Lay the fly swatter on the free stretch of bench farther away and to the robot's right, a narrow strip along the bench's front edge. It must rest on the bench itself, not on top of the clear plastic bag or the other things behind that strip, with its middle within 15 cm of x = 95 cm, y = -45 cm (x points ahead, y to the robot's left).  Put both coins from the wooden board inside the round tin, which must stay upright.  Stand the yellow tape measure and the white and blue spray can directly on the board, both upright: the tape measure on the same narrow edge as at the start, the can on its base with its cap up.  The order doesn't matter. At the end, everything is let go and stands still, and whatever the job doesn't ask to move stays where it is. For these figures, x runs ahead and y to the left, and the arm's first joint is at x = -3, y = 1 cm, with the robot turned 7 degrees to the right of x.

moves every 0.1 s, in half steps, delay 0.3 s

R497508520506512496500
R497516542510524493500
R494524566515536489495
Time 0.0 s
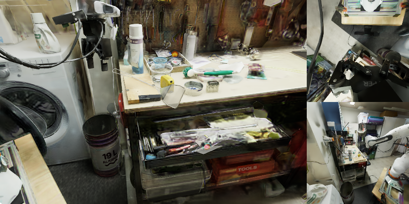C533 R450565398500597475428518567089e368472330

R491530583519542487495
R491534589521546485494
R491534589523548485500
R491534589523550485500
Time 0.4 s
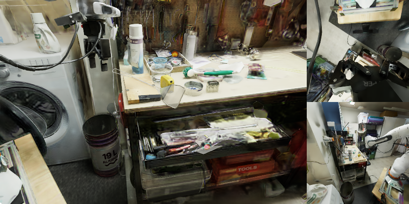C533 R450567404501598479439517577083e369472332

R491534589523550487500
R491532589523550487495
R491532589523550487495
R493532587523550487494
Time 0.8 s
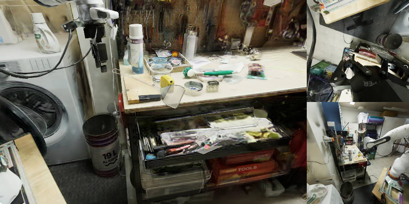C533 R449571415505599488457513589081e371472334

R493532587523550487500
R493532587523550487495
R495532584523550485500
R499532582521550483495
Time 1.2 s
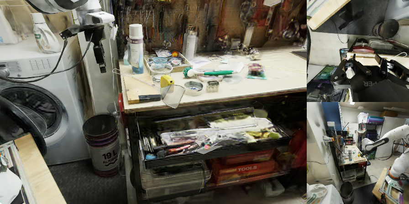C533 R447575427510599496480506598075e373472338

R503532580521548483500
R505532582521548483500
R505532584521548483500
R507530586521548485496
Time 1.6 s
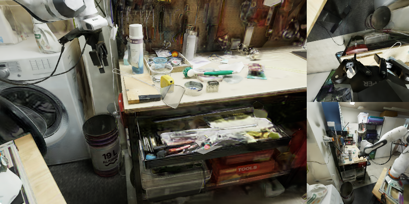C533 R445580440517598504505496600069e375472342

R505528592523548485500
R508528594523548485494
R508528596523548485500
R508530602523546487495
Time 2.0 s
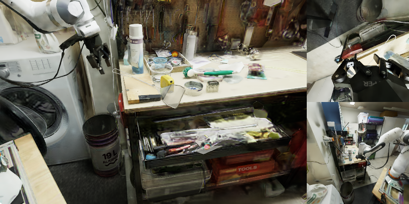C533 R444585451528596508530484594064e380473349

R508530606523542489500
R509532612520534493500
R508532608514528495500
R512528597510522495500
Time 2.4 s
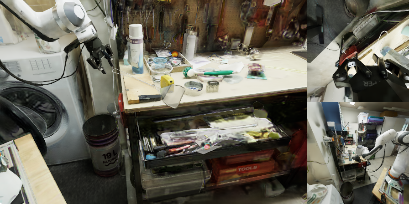C533 R444589461537592509547473584060e386476355

R514518569506516496500
R516514559504514496500
R517510549504512496500
R515506545502512494500
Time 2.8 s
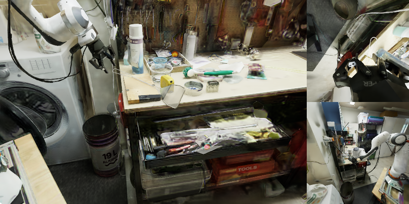C533 R444594476541591512557465575058e394481365

R512506541502510494500
R512506537502508494500
R512504533502508494500
R512504529502508496500
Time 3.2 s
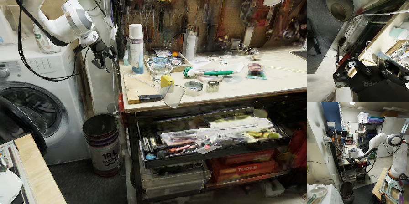C533 R445596481542590511560463571058e397484369

R512502527502508496500
R512502527502506496500
R511500521500506494500
R509498515500504494500
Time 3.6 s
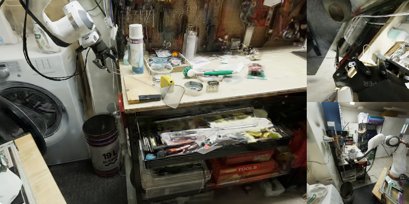C533 R445597484543590511561462570058e399486372

R509496512500504496500
R509494510
R510494507
R508494506
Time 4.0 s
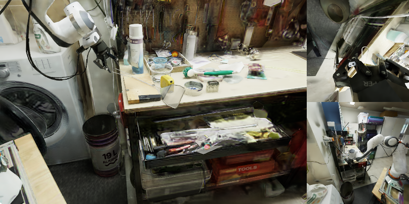C533 R445598486543590511562462568058e399488374

R506496506
R504498504
hold
hold
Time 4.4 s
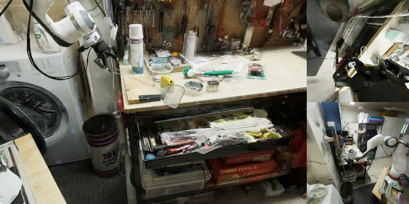C533 R446597487544589510562461568058e399488375

hold
hold
hold
hold
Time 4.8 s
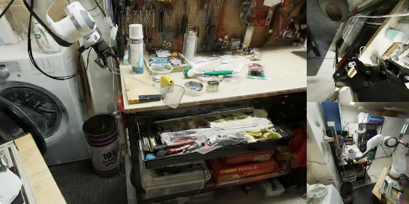C533 R446597487545589510562461568058e400488375

R498514498
R498528496
R502540496
R506544500
R504534502
R502520506
R499506510
R499500510
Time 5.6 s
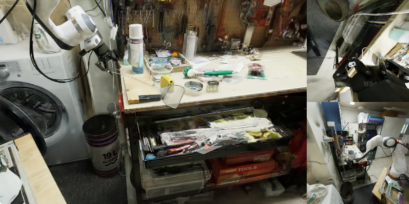C533 R447603486546589508563462568058e401490377

R497498510506498502500
R498500506
R498502502502498500460
R498502500500498500460
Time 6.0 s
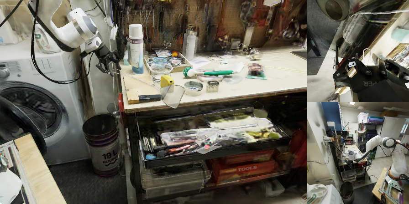C533 R447603487545589509563461568058e401491377

R498502498500498500460
R498502496500500500460
R500502496500500500464
R500502496500500500471
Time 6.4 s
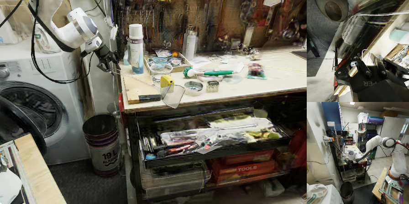C533 R447603488545589510562460568041e401491377

R500502496500500500472
R500502496500500500472
R500502496
R500502496
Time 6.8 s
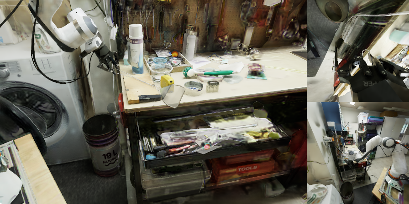C533 R447603488545589511562460568028e401490377

R500502496
R500502496
R498488492
R497476490
R495458482
R495438476
R492412464
R491396454
R492414458
R490440465494498502490
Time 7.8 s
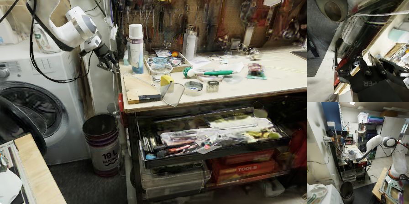C533 R447599487546588512562459567028e399488375

R490468473492498502490
R489486481492498502490
R491492487492498504490
R493490488492498504490
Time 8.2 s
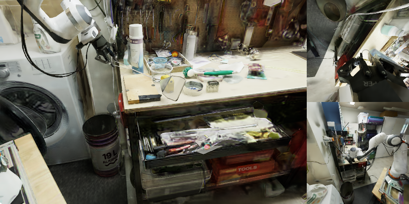C533 R447590483546588513562457566028e396484370

R496486492494500502490
R498486496
R500488500
R500494504
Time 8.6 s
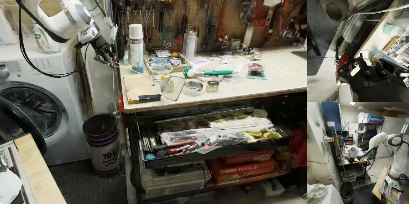C533 R446590482545589511562460567028e395483369

R502498506
R502502506
R502504504
R502504504
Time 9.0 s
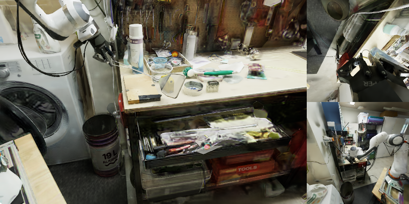C533 R446588481545589510562461568028e395483368

R502504504
R500504504
R500504504
R500506504
R500504504
R500504504
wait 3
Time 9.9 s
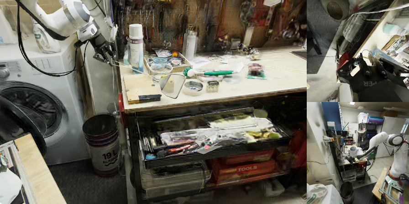C533 R446588481545589510562461568028e395483368

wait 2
R517488483500494500490
R536478466500490500490
R555468447500484500490
R566458432500482500490
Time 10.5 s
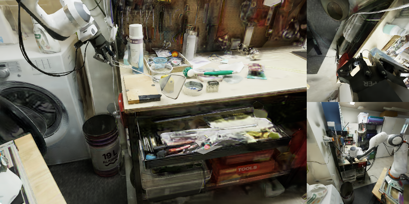C533 R446589481545589510562461568028e395483368

R567456422502480500490
R544464435502484500490
R540468435502484500490
R542470435502482500490
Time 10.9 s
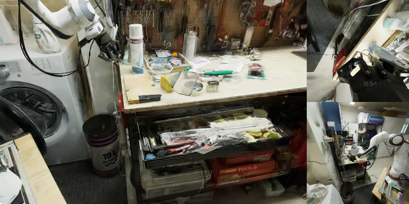C533 R455585477544589511559463572028e396481365

R554468431502480500490
R546474439502484498490
R552476439502482498490
R555478441502480498490
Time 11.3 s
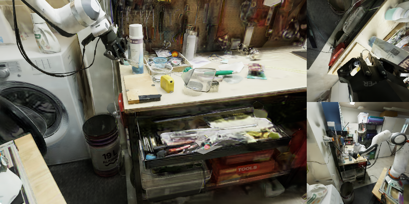C533 R463581470542590513553464576028e394479360

R564478438502476500490
R553482449502482498490
R557486451502480498490
R559488454502478498490
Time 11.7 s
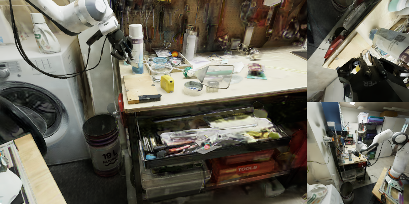C533 R474578462540590516546465582028e394477356

R569490452502476500490
R560492458504482498490
R566494460504480498490
R570498466502478498490
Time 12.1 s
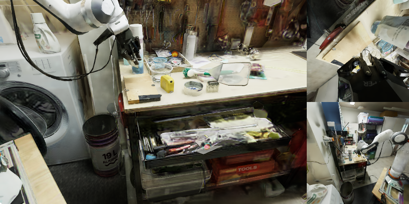C533 R482577457538591519539466585028e395477354

R580500465502476498490
R569502476502482498490
R577502477502482498490
R581502479502480498490
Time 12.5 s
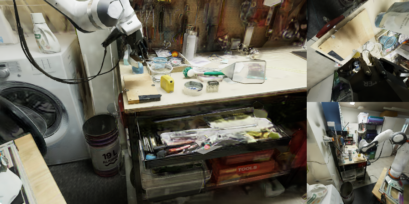C533 R492576450535591522531467589028e397477352

R593500476502476498490
R579500479504480498490
R581500477502480498490
R583502477502480498490
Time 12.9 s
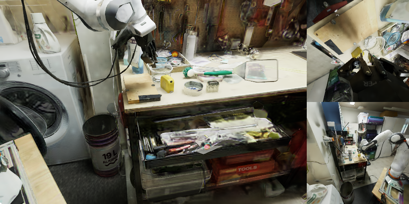C533 R503576445532591525521467592028e402479352

R589500475500478498490
R573500480500482500490
R575500480500482502490
R577500479500480502490
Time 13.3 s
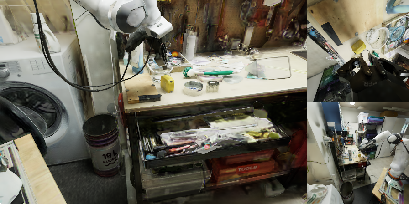C533 R514576441531591528513467593028e407481352

R587498475500476502490
R573498480500482502490
R577500477500480502490
R581500479500480502490
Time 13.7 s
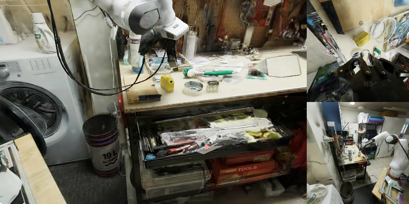C533 R524576437528591530505468595028e414484352

R589500475500476502490
R575498480502482500490
R581500479502482500490
R583500479500480502490
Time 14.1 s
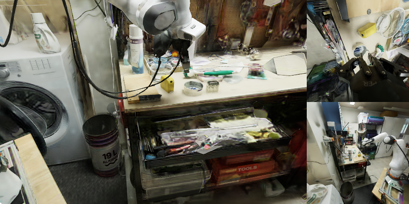C533 R537577432524592531494470595028e422489351

R591498477500478502490
R579498481502482502490
R585500479502480500490
R589502477502478500490
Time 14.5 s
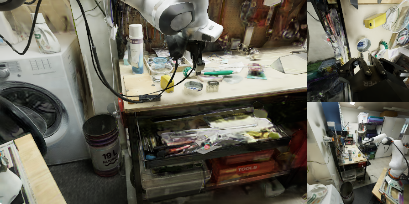C533 R546577428521592532487470595028e429495350

R597502474502476500490
R583500479502482500490
R571528488502486500490
R560556498502488498490
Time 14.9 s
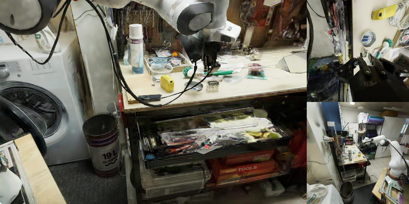C533 R556577424517593533477471593028e437503350

R548562503500490498490
R533572510498494498490
R521570513
R513556511
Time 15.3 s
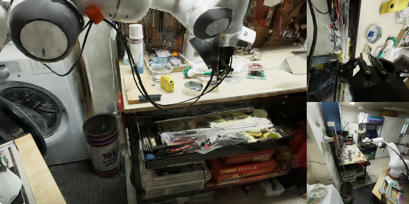C533 R565583422512593536470469590028e445516351

R511546509498500494490
R514536507497500490490
R514532505497500490490
R512524501498500492490
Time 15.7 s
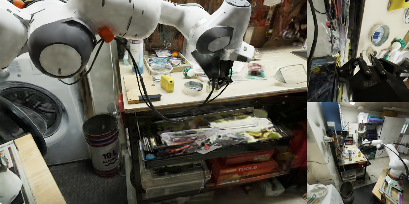C533 R565593424509593536470468590028e448522353

R510522499496502492490
R508520500496502492490
R508522500496502492490
R506524498496502492490
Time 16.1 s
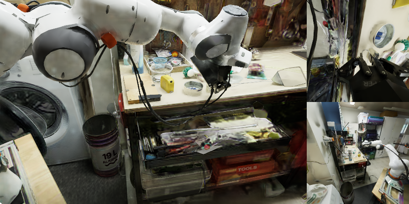C533 R566597425510592537469468589028e449524353

R506526498496502494490
R506526496496502494490
R506520494496502494490
R508516494496502494490
